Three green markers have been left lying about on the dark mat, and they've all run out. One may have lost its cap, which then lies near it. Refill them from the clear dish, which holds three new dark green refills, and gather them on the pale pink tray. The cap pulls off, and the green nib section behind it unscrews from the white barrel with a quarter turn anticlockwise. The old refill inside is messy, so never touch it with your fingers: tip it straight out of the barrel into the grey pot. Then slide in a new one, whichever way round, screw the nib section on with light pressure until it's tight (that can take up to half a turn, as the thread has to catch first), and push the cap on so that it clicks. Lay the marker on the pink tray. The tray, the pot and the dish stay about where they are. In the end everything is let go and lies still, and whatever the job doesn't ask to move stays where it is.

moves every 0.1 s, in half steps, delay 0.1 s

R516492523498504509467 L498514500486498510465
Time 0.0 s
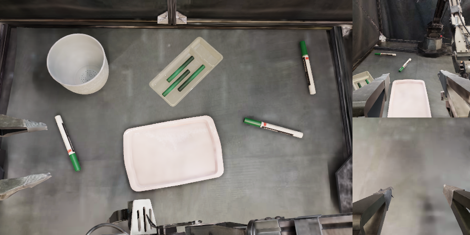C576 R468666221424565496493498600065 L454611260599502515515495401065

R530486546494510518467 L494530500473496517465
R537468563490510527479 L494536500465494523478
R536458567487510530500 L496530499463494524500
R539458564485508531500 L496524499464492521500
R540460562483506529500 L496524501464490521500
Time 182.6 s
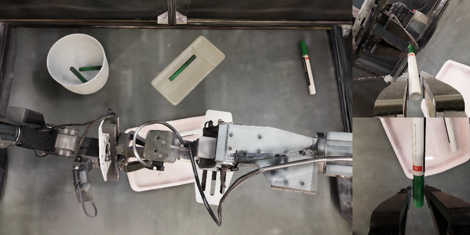C576 R521651260501600508511492599014 L495650265598500480489582444013

R507482496500500508490 L507494494
R505488497 L505494497
R497486497 L504496499
R491486498
R487486499
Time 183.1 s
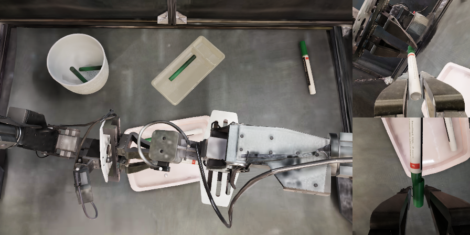C576 R522650260500600508511492599014 L495650264598499480490583444013

R484486500
R480488501
R476488502
R472490503
R468490502501498506490
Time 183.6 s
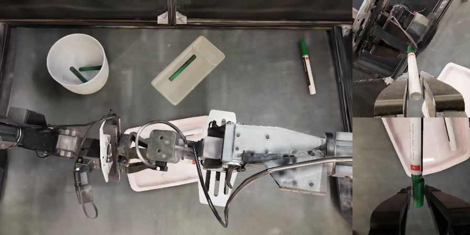C576 R521650260502600508511492599014 L495650264598499480489583445013

R468488502502498508490
R469486500502498510490
R469486500501500512490
R469486500501500512490 L503498497
R471486499501500512490 L503498497
R471486499501498512490 L501498496
R471484499501498512490
R469484500501500512490
R468484498501500512490
R471484499501500512490 L503498497
R469484500501500512490 L501498496
R481484497501498512490 L501498496
R493484496501498512490 L501498496
R493484496501500512490
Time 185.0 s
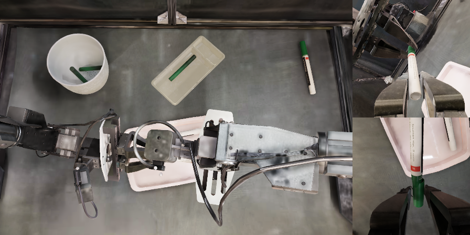C576 R521651260503600508511491599014 L495650265598499480489583445013

R500486494500500508490
R507486494500500506490
R511486495500498506490
R513488493
R513488495
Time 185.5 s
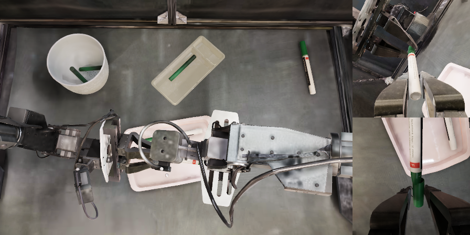C576 R523650259500600508511492599014 L496649264598499480490583444013

R513488495
R515488494
R509488496
R503488497
R499490496
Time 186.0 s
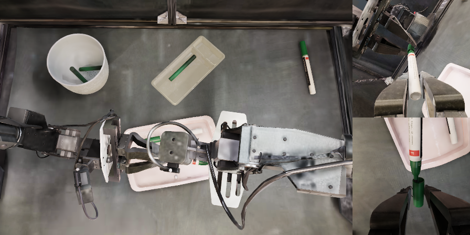C576 R525650259500600508511492599014 L496649264598499480490583444013

R497488497
R498492499
R498496499
hold
hold
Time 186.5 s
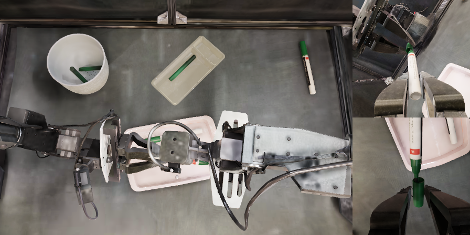C576 R525649259499600508511492599014 L496649264598499480490583444013

hold
R499500496
R499502494
R499500494
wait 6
R498504500500508500490
R498506499500514500490
